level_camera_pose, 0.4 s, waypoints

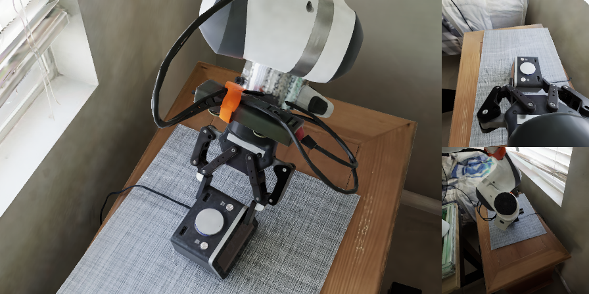R 5 677 403, -34 76 -55, -85 -1 53, 74. Camera 748, 0 80 60, 100 0 0
R501669351466576445415499553074

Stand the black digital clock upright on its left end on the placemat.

R500659350490595472412505547033
